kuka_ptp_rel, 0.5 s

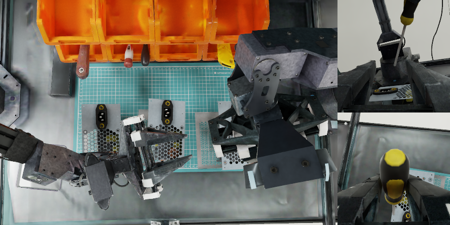R joints 7 2 -10 36 110 -80, -157 -165 333, -52 -31 -80, -19 95 -25, 25. L joints -30 16 29 137 68 -137, -137 -36 260, 18 -96 21, -95 -23 -23, 33. Camera -161 1 806, 16 -2 -99, -2 -100 2

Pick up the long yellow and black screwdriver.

R: PTP_REL {A1 -7.95, A2 1.90, A3 -2.40, A4 8.44, A5 -3.49, A6 -16.39}
R: GRIP(0.0)
L: PTP_REL {A1 0.06, A2 -0.06, A3 -0.05, A4 0.02, A5 -0.11, A6 0.06}
L: GRIP(33.9)
